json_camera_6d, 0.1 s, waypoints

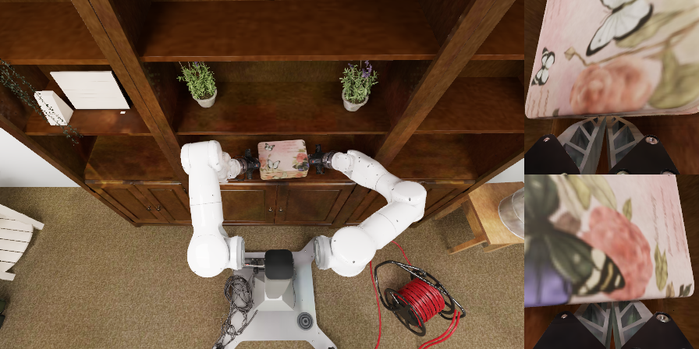R 238 -85 1418, -49 -11 86, -5 -99 -15, 0. L -23 -62 1408, 49 -15 86, 6 99 14, 0. Camera 1264, -1 -49 -87
{"right": {"position": [0.238, -0.085, 1.418], "rotation": [-0.868, 0.121, -0.481, -0.054, -0.987, -0.152], "gripper": 0.000}, "left": {"position": [-0.023, -0.062, 1.408], "rotation": [0.871, 0.015, -0.492, 0.060, 0.989, 0.136], "gripper": 0.000}}

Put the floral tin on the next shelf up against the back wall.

{"right": {"position": [0.207, -0.087, 1.400], "rotation": [-0.833, 0.142, -0.534, -0.064, -0.985, -0.161], "gripper": 0.000}, "left": {"position": [-0.001, -0.068, 1.394], "rotation": [0.847, 0.025, -0.530, 0.062, 0.987, 0.146], "gripper": 0.000}}
